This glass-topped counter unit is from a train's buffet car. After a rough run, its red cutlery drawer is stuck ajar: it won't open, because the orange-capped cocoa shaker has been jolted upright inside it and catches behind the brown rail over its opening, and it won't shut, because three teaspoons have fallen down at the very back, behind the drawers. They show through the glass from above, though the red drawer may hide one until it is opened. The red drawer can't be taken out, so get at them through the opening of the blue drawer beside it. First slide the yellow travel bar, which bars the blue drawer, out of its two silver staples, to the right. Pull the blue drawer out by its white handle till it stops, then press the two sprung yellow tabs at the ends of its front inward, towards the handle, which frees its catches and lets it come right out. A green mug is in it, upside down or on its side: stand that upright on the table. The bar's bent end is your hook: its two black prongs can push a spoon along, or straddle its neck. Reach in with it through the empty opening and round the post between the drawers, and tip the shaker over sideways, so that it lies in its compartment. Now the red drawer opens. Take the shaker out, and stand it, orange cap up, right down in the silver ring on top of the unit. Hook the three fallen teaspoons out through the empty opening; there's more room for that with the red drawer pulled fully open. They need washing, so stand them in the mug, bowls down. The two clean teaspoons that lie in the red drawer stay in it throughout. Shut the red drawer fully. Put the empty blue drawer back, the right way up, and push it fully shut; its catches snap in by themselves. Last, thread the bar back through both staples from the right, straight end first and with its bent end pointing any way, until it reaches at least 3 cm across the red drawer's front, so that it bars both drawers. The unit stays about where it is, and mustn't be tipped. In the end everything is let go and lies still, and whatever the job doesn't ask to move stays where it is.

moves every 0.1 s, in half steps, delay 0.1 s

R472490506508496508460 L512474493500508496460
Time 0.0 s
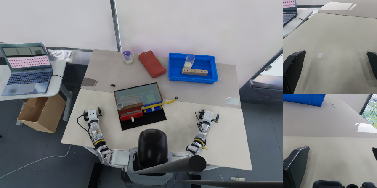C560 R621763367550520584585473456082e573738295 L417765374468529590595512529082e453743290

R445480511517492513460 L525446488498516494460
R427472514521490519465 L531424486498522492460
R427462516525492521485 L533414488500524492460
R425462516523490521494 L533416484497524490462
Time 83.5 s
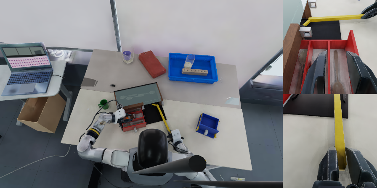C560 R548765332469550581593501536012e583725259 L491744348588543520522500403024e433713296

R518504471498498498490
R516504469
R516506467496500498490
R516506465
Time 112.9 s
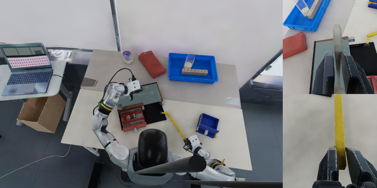C560 R568757319460560569587501550012e591693264 L504706378577552537526528407009e449697322

R438506530496494502490 L432498510510468471491
R450508541494496500490 L434508506508466473491
R459512545490502503490 L436512506509466475491e465542450
R462520542486502503490 L438512506511466475491e471542450
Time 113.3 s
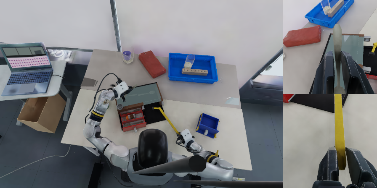C560 R558755329457557570584497554012e592697270 L490709381573540555550524417009e441703314

R462524538484502503490 L434510506513464477491
R462526536486502501490 L432506506517462477491
R460522538488502499490 L430508506517462479491
R458518537490508499490 L432508508519462479491
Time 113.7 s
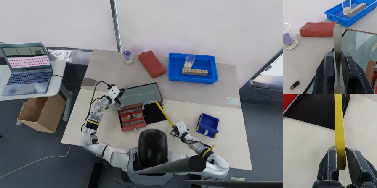C560 R552756340457557570585500552012e593709275 L478715382562529573571519432009e436711305

R460512536492512498490 L430512508517462479491
R463514526492518498490 L430512508519462481491
R465508524494520498490 L428516506519462481491
R469506520496520498490 L426518506519462485491
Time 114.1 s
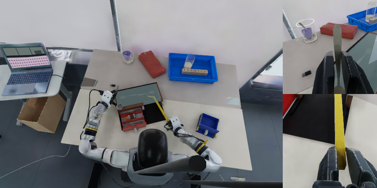C560 R545758348464559572590501544012e590720282 L465719384546515587587514452009e435717297

R473502520498518498490 L422522507519460485491
R481502517498514498490 L424522506517462489491
R487502517498510500490 L434522504516466491491
R493502514500508500490 L446520501514474495491
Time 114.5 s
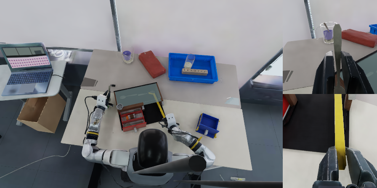C560 R541759351473561575594501534012e586726288 L453723386525502597596509475009e437725294

R495498510 L466516498508484498491
R494496508 L472514498506486500491
R495494510 L476514497504488500491
R493494510502500500490 L476516497504488498491
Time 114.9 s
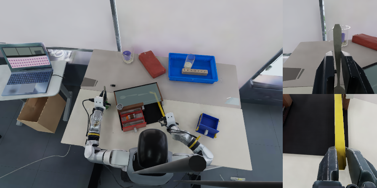C560 R541760353475561575595502530012e585728289 L446725387514495599599507486009e439728293

R494494508 L480514497504490500491
R494494508 L482510497504492500491
R494494508 L484508497504492500491
R492494508504500500490 L486508497504492500491
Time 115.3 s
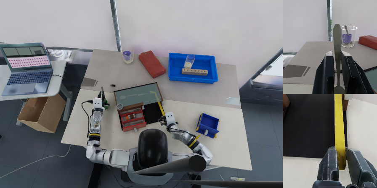C560 R541760354476562575596501529012e584729290 L442726387508493599600506493009e441730294

R492494506 L486510497504492500491
R492492506 L492506496
R496488506 L498504496
R494488504 L502502496
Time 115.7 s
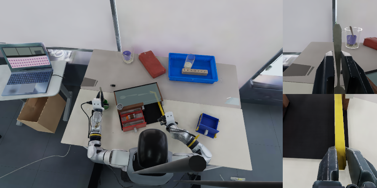C560 R541761355477562575596502528012e584729291 L440727388503490599600505497009e442731294

R494488504 L502502496
R494488504 L502502496
R494490502 L502504498
R496494502 L504502498
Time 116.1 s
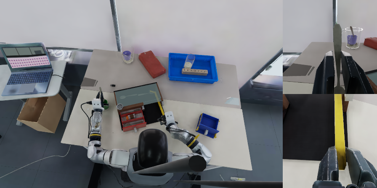C560 R541760355477561576596501528012e584729291 L439727387503490600600505498009e442732294

R498496502
hold
hold
hold
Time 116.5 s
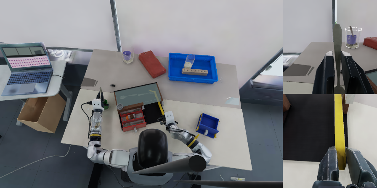C560 R540760355477561576596501529012e584729291 L440727387503490599600505497009e442732293

hold
R500500500 L500516500
R500502500 L500532500
R500508500 L498544500
R498514498 L498546500
R500522498 L498546500
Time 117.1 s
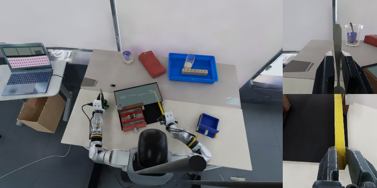C560 R540760356476560577596500529012e583729291 L440733387503491600600505497009e443734294

R502528498496500500490 L500546500
R504528498494500498490 L500546500
R502530498494502498490 L500546500
R502522498494502498490 L502532502
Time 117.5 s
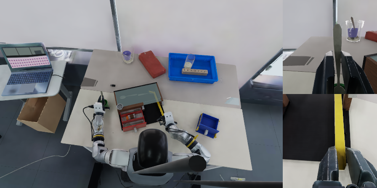C560 R540763355476561576596501529012e583730291 L439740387503490599600505498009e446736295

R502514498 L502516502
R504510494 L504506502
R503510490494500498490 L506504502
R501510482494502498490 L506502502
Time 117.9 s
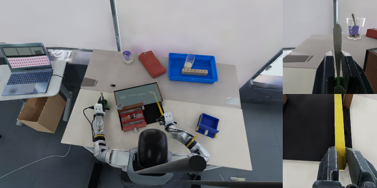C560 R540764356476561576596501529012e582731291 L439743387502490599600506498009e448737296

R501510476494504498490 L504502502
R498508470494504500490
R498508468496504500490
R500508466
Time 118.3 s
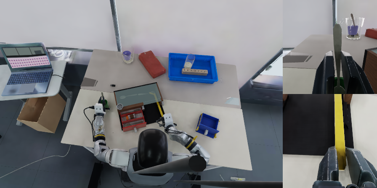C560 R539764353478562575596501527012e582731289 L439743387503490599600506497009e448737297

R502508466496502498490
R505506476
R505506480
R505508480
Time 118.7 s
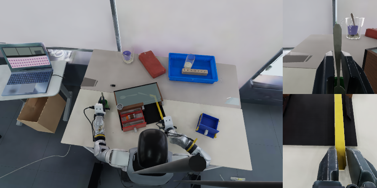C560 R539764349479562575597501526012e583732286 L439743387503490599600506497009e448737297

R505508478496502498490
R505508478
R507508476
R507508476494500498490
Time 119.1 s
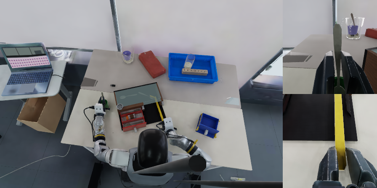C560 R539764346479562575597501525012e584731284 L439743387503490599600506497009e448737297

R505508482494500498490
R503508488
R501510490
R501510490
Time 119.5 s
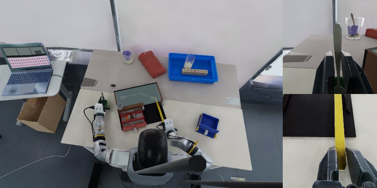C560 R540764345480563575597501525012e584731283 L439743387503490599600506497009e448737297

R501510490
R503510490
R504510492
R502508494
R502508494
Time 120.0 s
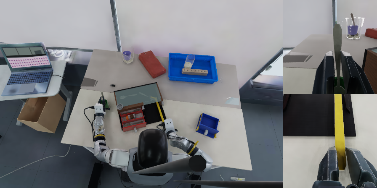C560 R540764345480563575597501525012e584730283 L439743387503490599600506497009e448737297

R502508494
R502506496
R502506498
R500504498
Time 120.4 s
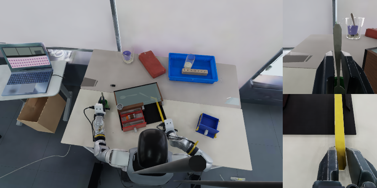C560 R540765344480564574597501525012e584730283 L439743387503490599600506497009e448737297

hold
hold
hold
hold
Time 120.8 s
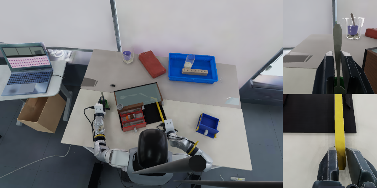C560 R540765344480564574597501525012e584730283 L439743387503490599600506497009e448737297

hold
R500498498 L500500500500500500515
R502498496 L500500500500500500515
R503498488 L500500500500500500512
R505498482500498498490
R507496478 L503492478
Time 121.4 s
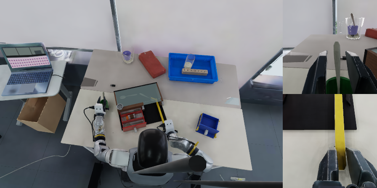C560 R541766341480566573597502525012e585730281 L439743387503490599600506497023e447737295

R509494475 L503482454498502500500
R509492475 L523476445492516498500
R509490477504496500490 L541472450490528499500
R511488479504496500490 L556478461486536499500
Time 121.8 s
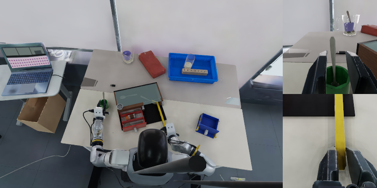C560 R543767336481567572597501525012e587727277 L442742378511496599599506489023e443735287

R511488479504494502490 L560488466484540499500
R511488479506494502490 L558490469482540501500
R511488481506494502490 L556494469482540503500
R509486481506494502490 L554496467482540503500
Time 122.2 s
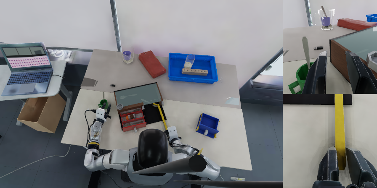C560 R545767331479568570596501527012e589722273 L452741373532505594594505467023e439730283

R509486481506496502490 L554496467482540505500
R507488482506496502490 L552498467480540507500
R505486482506496502490 L554496467483540509500
R507486482506496500490 L554500465483538509500
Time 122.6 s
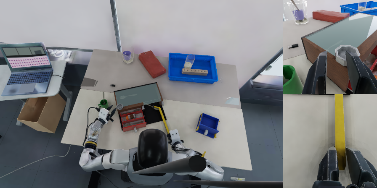C560 R548767326478568570596502529012e590717268 L463741367555516582583504444023e435724282

R507486480506498502490 L554500465483538509500
R507488480506498502490 L554502463483538511500
R509486483508496502490 L554502465483540513500
R513486485506492502490e508456504 L554502465485540513500
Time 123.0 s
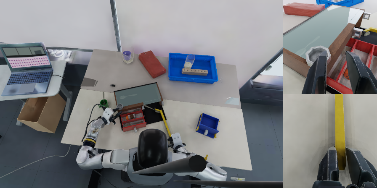C560 R550767321478569569596501530012e591712266 L473741360571528564566503425023e433718284

R517488489506492502490e509452510 L552502465485540515500
R526490492506488502490 L550504463485538515500
R528490492506486504490 L550506463485538517500
R536490500506482502490 L550508463487538519500
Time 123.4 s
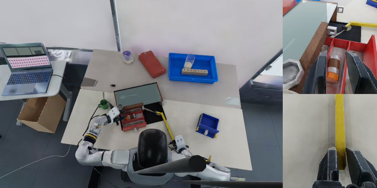C560 R555767316473569567593501536012e592703268 L485740353583539540542502409023e433714290

R538490506506482502490 L550508463487538521500
R541490510504480502490 L529510474491524515500
R543490512502482502490 L507510486492510508500
R545492515500482500490 L494508496
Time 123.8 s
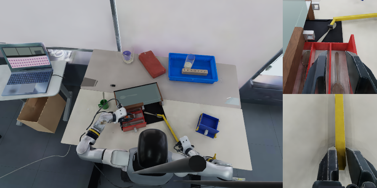C560 R562766316465570562588501548012e592696272 L492741348585547522525500403023e433713295

R545494515500484498490 L494502500
R547496515500484498490 L494500502
R549498513498486498490 L494500504
R553498513498486496490 L496498504
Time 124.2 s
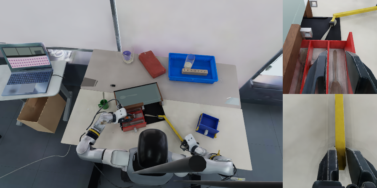C560 R568766317459571558583502556012e592693275 L492741347585548522525500403023e433713295

R555498511498488494490 L496498504
R555500509500490494490 L496498504
R555500509498492494490
R555500511498494496490
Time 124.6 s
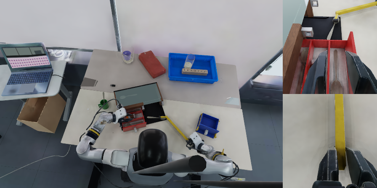C560 R576765319455572553578503563012e592695274 L491741348585548523526500403023e433712295

R555500513498494494490
R557502515500496496490
R557500517500494494490
R539496508506496500490
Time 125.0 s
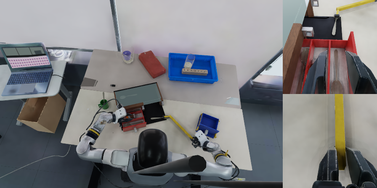C560 R583765322454572551576503565012e593698272 L491741348585548523526500403023e433712295

R520492501510498505490
R508482498510502505490
R502472504510504501490
R503464512508510500490
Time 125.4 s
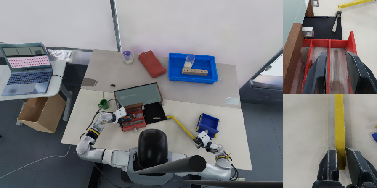C560 R587765319452572551576504565012e593700271 L491741348585548523526500403023e433712295

R497460522510514501490
R499468524510510501490
R500472528512514501490
R504476532512520499490
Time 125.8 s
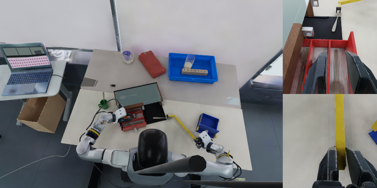C560 R587762320455571554580504560012e592694274 L491741348585548523526500403023e433712295

R503482524508518500490
R504480532510518501490
R508482530510520501490
R510484527508520500490
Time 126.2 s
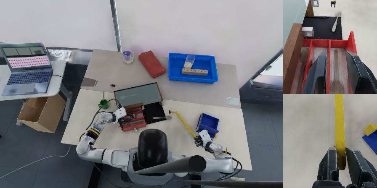C560 R587760322461571559585504552012e592691278 L491741348585548523526500403023e433712295

R507488520508514500490
R507492514506508500490
R506494508
R506494506
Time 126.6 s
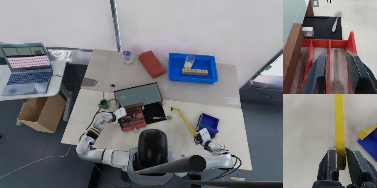C560 R587759324465570562589503546012e591690281 L491741348585548523526500403023e433712295

R504492508
R504494506
R504496506
R504496504
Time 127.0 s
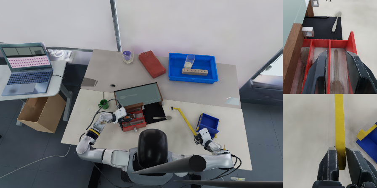C560 R587759325466569564589503545012e591689281 L491741348585548523526500403023e433712295

R502498502
hold
hold
hold
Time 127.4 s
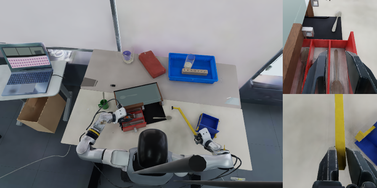C560 R587759325466569564589502545012e591690280 L491741348585548523526500403023e433713296

hold
R496506498496504506490 L525492517494498498500
R490512495491508513490 L548484533490496497500
R484516495487510519490 L564488540480494495500
R482508497491506515490 L539506520480494497500
R484510495491508515490e501508488 L543528512480500503500
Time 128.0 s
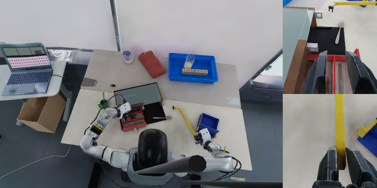C560 R587761324465569563591509540012e591691278 L499736354586546522527497404023e437715303

R480510495489508517490 L555538509484504507500
R478512497489510521490 L571540516487506511500
R482512493489506515490 L545538507487502511500
R484514493491506515490 L544540503491504515500
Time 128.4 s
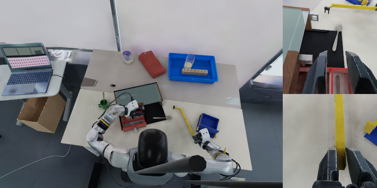C560 R585762324463569562592519534012e592693275 L509740356585550516525490404023e443718312

R481518491491506517490 L556540501493510518500
R480522493491508519490 L576544500495516522500
R483518489491502511490 L548536499495510518500
R491518488492500504490 L540550498499508522500
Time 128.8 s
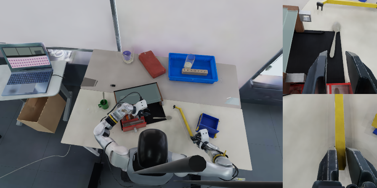C560 R583765324460568562592529527012e592697272 L519746357581557510520489403023e450719319

R494516494 L540554498503510524500
R496516498 L550554497506514526500
R496514496 L532540498503510520500
R498508496 L524536499503508518500
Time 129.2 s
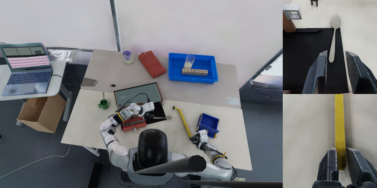C560 R582768323459568561591531526012e593700270 L527754356573568505515492401023e458720324

L520532499505506516500
L522530497507508514500
L518526499507506512500
L516520499507506510500
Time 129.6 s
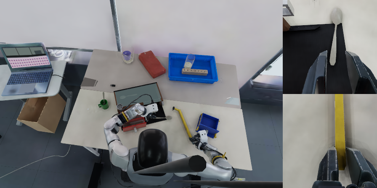C560 R582768323459568561591531526012e593701270 L529759356568573505513494401023e462720326

L518514499504506508500
L516512499504506508500
L518512497504506506500
L516514497506506506500
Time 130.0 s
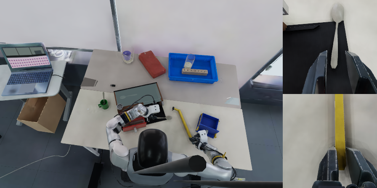C560 R582768323459569560591530527012e593701270 L530762357565576505511496401023e465721327

L514508497506506506500
L512504497504506504500
L510498497
L508498498
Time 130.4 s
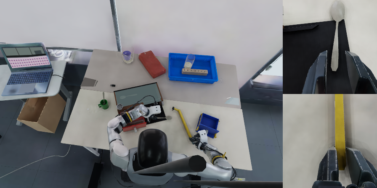C560 R582768323459569560591530527012e593701270 L531764357563577505510498401023e466721327

L510496497
L510496497
L506498498
L504500498
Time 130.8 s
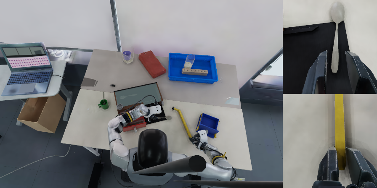C560 R582768323459569560591530527012e593701270 L532764357563577505509499400023e467721327

hold
hold
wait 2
R500500500500500500514 L502508500
R500500500500500500513 L502518500500498500500
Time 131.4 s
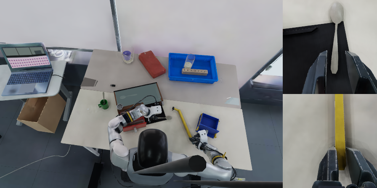C560 R582768323459569560591531527013e593701270 L532764356563577505508499400023e467721327

R500500500500500500511 L502526502
R504502500 L500530502498494500500
R504502500 L500524502
R502500500506504502500 L500520502
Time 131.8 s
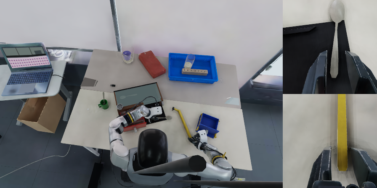C560 R581768323458568560591531528023e593701270 L533767356564577505509499400023e468723327

R502498500512506503500 L500520500
R500496500518506505500 L500522500
R500496500514504505500 L498518500
R500494500520504505500 L498512500
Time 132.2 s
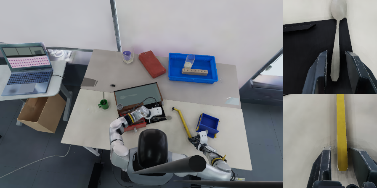C560 R581768323459563566591531527023e592703268 L533770357564577506510499401023e469724326

R500492500526506506500 L496508498
R500488502533508508500 L498506498
R500488502535508508500 L498506498
R498488502524504505500 L498504500
